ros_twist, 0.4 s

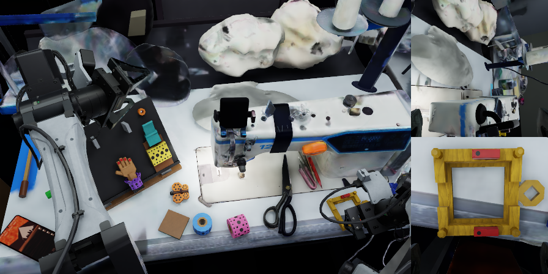R 159 -311 55, 25 4 -97, 17 -99 0, 97. L 392 190 328, 61 -69 -38, 0 -48 88, 90. Camera -95 109 820, 58 -7 -81, -13 -99 0

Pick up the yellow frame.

right_twist: {linear: {x: 0.017, y: 0.004, z: -0.042}, angular: {x: 0.00, y: 0.00, z: 0.00}}
right_gripper: {position: 0.098}
left_twist: {linear: {x: 0.000, y: 0.000, z: 0.000}, angular: {x: 0.00, y: 0.00, z: 0.00}}
left_gripper: {position: 0.090}
